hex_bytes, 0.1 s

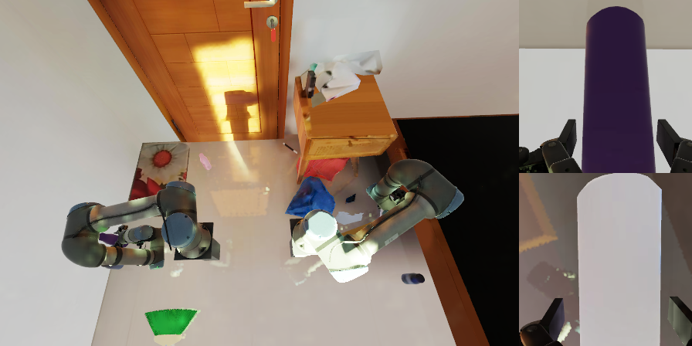R 800 1393 441, 6 98 16, 94 0 -34, 88. L -886 1319 245, -85 53 -3, 4 1 -100, 72. Camera 1429, -2 89 46, 100 2 0

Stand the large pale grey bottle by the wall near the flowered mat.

80080080080080080074E8008008008008008002C5
